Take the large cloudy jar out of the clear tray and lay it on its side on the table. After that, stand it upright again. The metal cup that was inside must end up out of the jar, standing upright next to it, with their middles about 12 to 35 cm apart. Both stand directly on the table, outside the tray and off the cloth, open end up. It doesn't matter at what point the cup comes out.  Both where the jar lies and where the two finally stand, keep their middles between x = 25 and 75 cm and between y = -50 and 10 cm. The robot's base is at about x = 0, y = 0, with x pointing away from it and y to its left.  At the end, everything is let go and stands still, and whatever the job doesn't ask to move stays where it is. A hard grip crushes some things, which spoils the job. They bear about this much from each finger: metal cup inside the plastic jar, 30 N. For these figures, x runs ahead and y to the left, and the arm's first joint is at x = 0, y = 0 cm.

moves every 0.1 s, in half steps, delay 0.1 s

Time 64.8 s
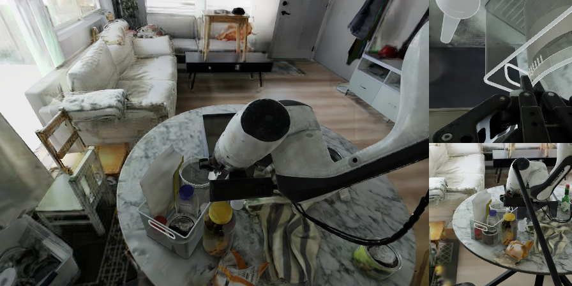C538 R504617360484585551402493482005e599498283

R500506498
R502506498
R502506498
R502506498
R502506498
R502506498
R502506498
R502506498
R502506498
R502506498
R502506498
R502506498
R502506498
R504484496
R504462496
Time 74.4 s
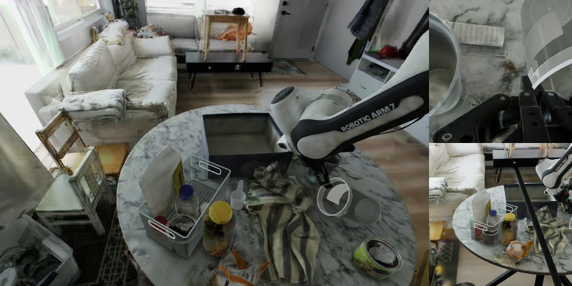C538 R595627359555582485483494402005e614496293

R528412474515496588495
R528436472515496586495
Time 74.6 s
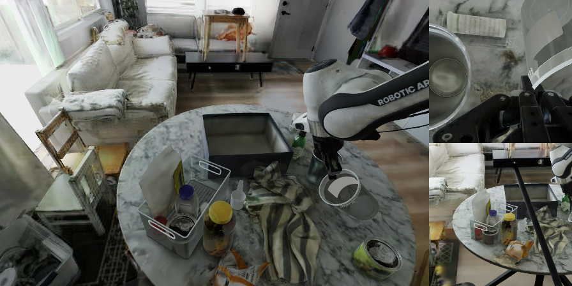C538 R595619360534593487484492402005e622488284

R530450474517496584495
R534468477517496584495
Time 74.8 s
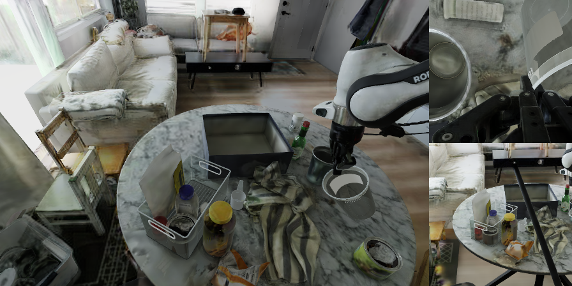C538 R596614359512599488485490402005e628483275

R536480481517498584495
R537492485518498578495
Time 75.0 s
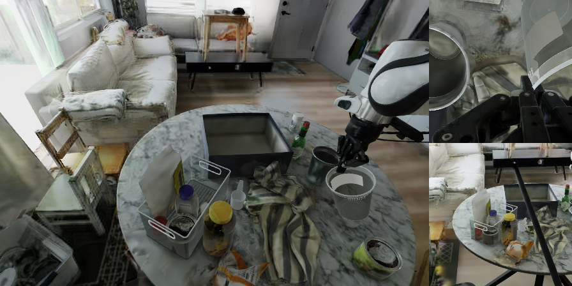C538 R596612359488599490488488401005e632481269

R537502487518500570495
R531510489516500551495
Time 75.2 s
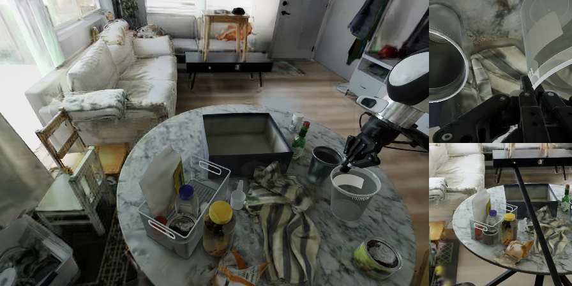C538 R598611359466594493490489401005e634481267

R525516486511498537495
R515522483506498521495
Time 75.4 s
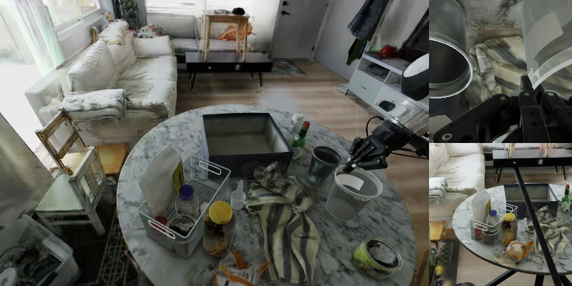C538 R600611359453588497491491401005e636481267

R509530485503498510495
R507534485
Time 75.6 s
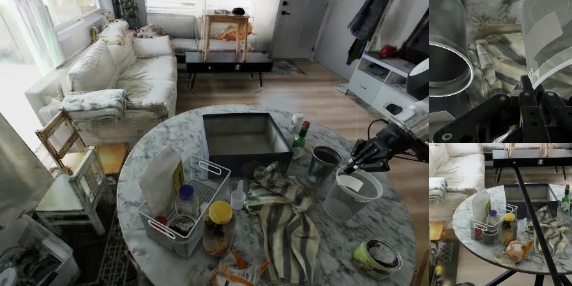C538 R601613359447585498491493401005e636481269

R509536485
R511528487
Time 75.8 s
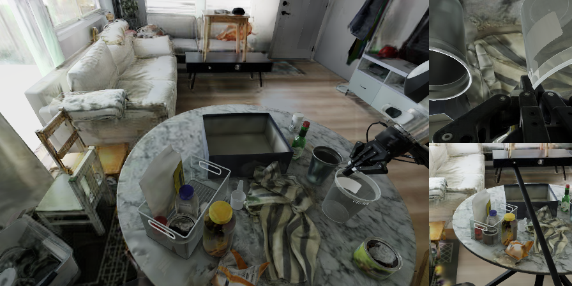C538 R600615359446584498492492401005e636481270

R513520489
R513512491
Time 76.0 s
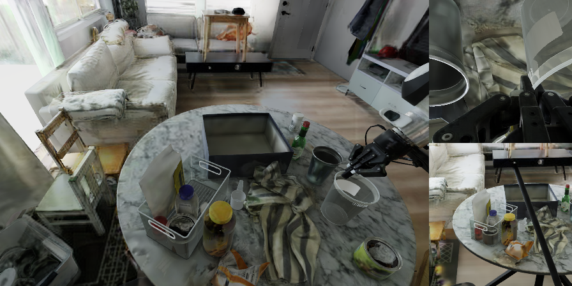C538 R600616358446584497492492401005e635482271

R513508493
R512506495
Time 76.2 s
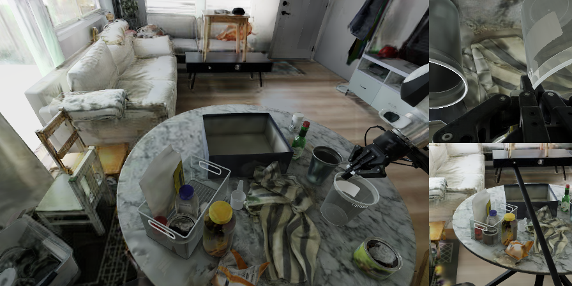C538 R600617358446584497493492401005e635482272

R512506495
R512506495
R511506493
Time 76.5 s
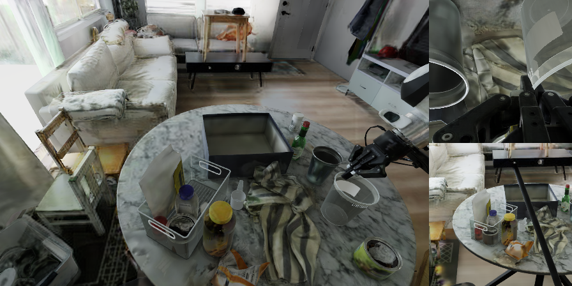C538 R600617358446584497492492401005e635482272

R507504493
R501500492
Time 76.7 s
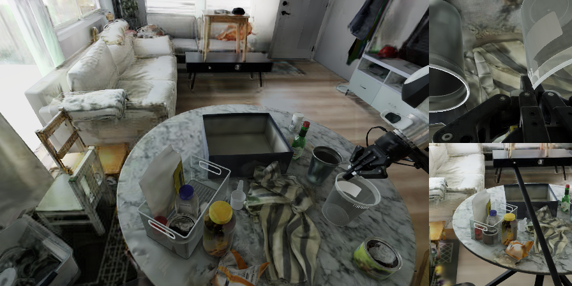C538 R602618358446584498492493401005e635482272

R498498496
R498496498
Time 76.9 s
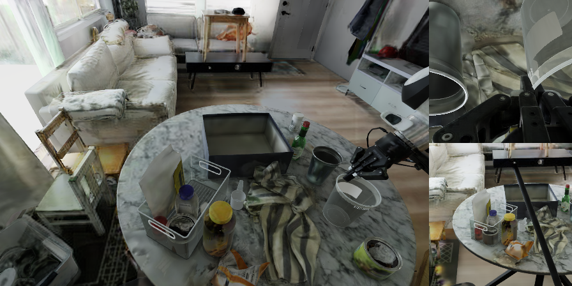C538 R602618357447585498492493401005e635482272

R498494498
R500494500
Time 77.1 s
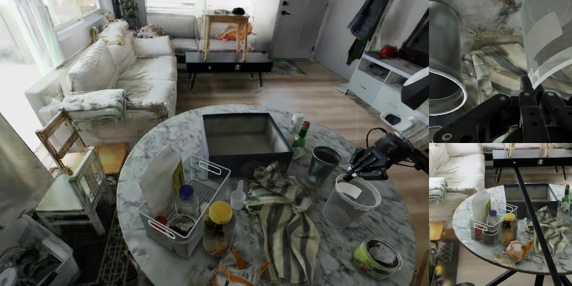C538 R602618357447585498492493401005e635482272

R500494498
hold
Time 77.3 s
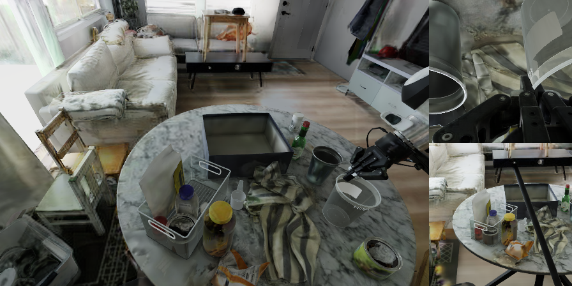C538 R602618357447585498492493401005e636482271

hold
hold
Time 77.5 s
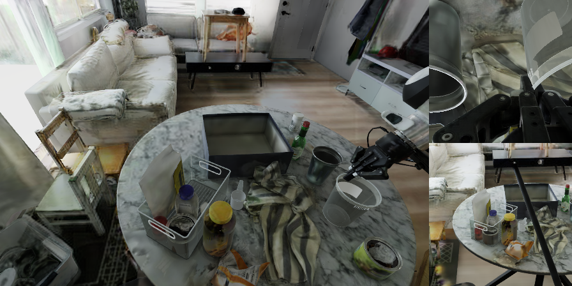C538 R602617357447585498492493401005e636481271

hold
R500502502498500500535
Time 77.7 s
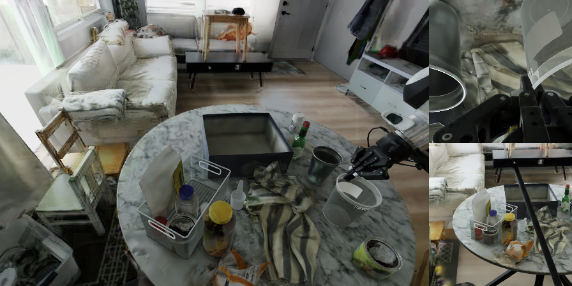C538 R602617357447585498492493401005e636481271

R500502502498500500535
R500502502498500500533
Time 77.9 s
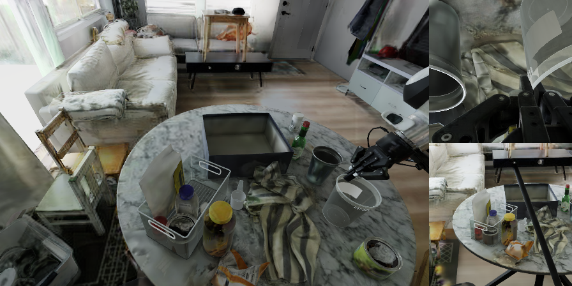C538 R602617357447585498492493401011e636481271

R500502502498500500524
R500502502498500500514
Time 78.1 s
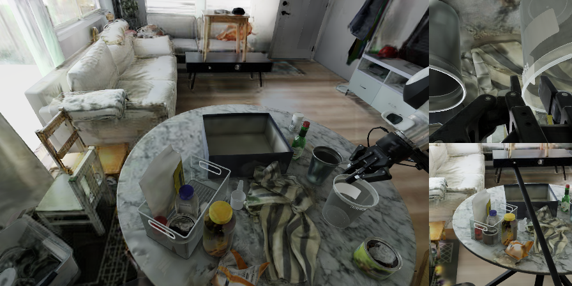C538 R602617357447585498492493401031e636481271

R500502502498500500505
hold
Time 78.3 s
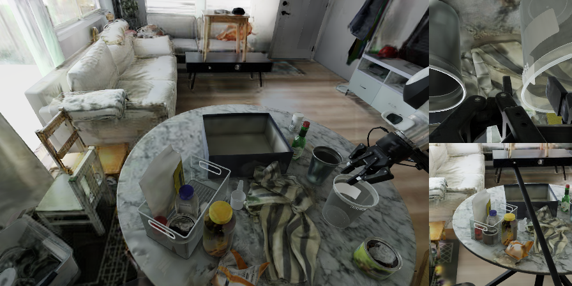C538 R602617357447585498492493401040e636481271

hold
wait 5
R502484500
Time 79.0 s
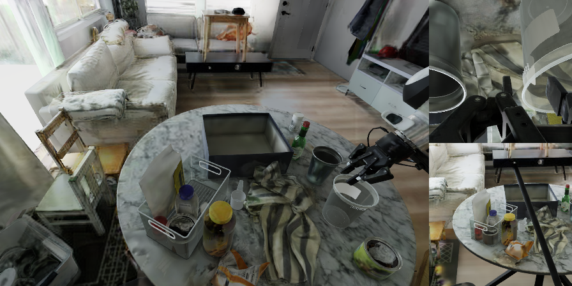C538 R602618357447585498492493401040e636481271

R506466500
R512430499500498498540
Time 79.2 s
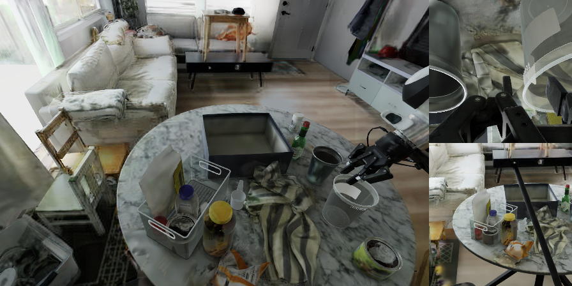C538 R602617357447585498492492401040e636481271

R518398498502500500540
R522376496502500500540
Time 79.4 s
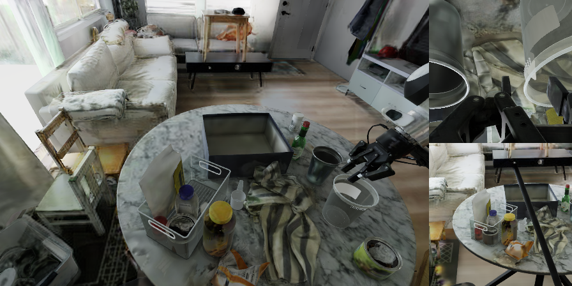C538 R602614358447585497493491401047e636481269

R527368492504500502537
R523388488504500500527
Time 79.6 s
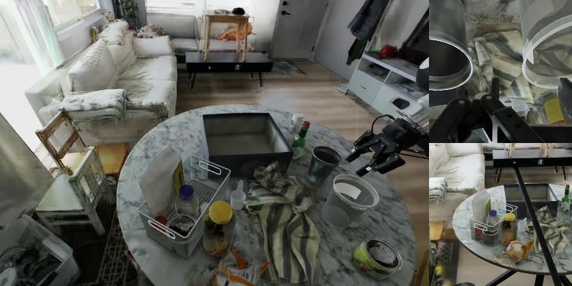C538 R603606359447585496493491401066e638480264

R519414486502502500518
R511450485502500500508
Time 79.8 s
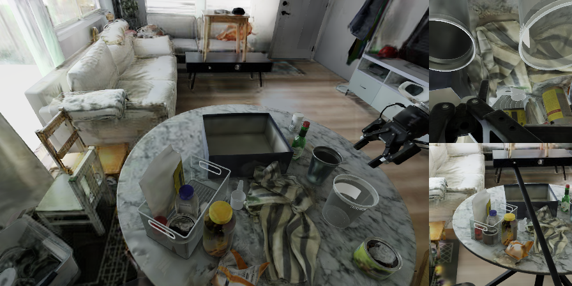C538 R605597359447585497493492401085e640479259

R507476487
R505492488
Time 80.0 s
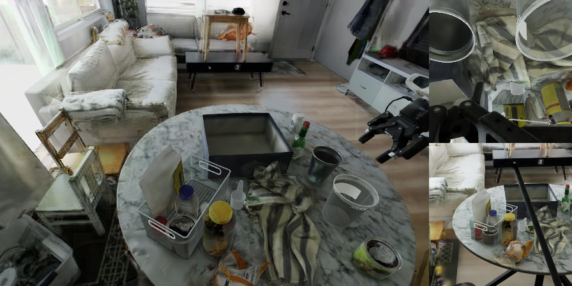C538 R606593359447585498492493401089e641479255

R505496490
R505498490
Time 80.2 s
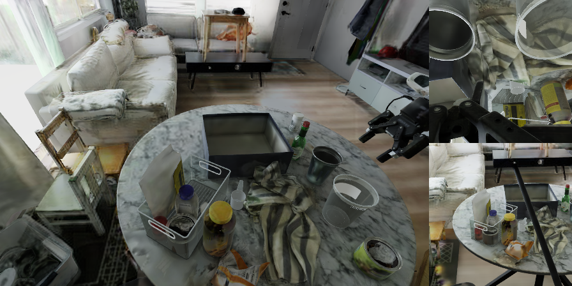C538 R606593358447585498492493401089e641479255

R505496490
R503496492
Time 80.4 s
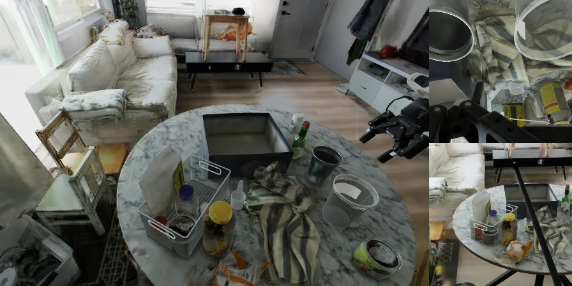C538 R606593358447585497493492401089e641479255

R501496492
R499498494
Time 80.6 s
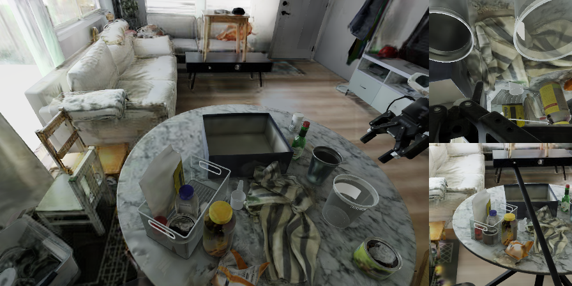C538 R606593358447585497493492401089e641479255

R498498496
hold
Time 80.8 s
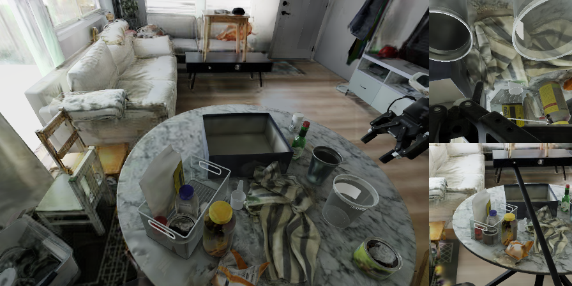C538 R606593357447585498493493401089e641479254

hold
hold
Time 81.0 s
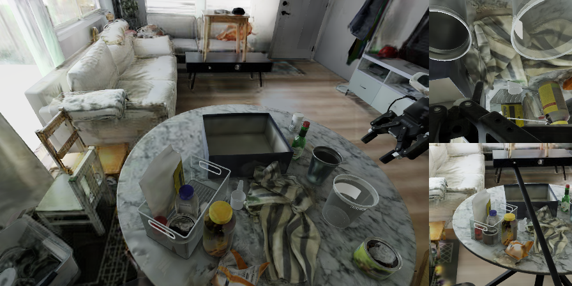C538 R606592357447585498493493401089e641479253

hold
hold
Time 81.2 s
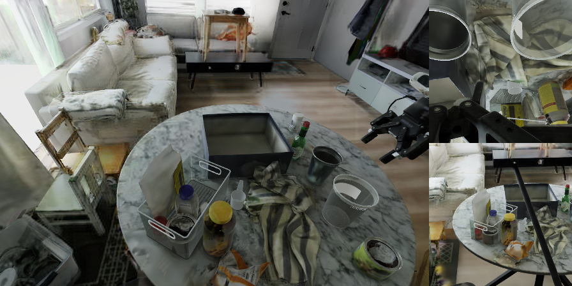C538 R606592357447585498493493401089e641479253

hold
hold
